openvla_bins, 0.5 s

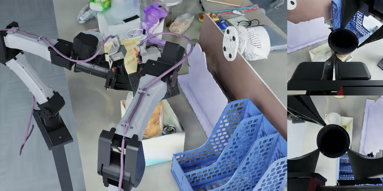R 24 6 1147, -25 7 97, 92 -28 26, 85. L -32 -27 1202, 96 29 2, -18 63 -75, 0. Camera 1034, 0 -76 -65

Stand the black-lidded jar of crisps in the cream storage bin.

124 127 130 123 114 135 234 124 128 128 128 128 129 0
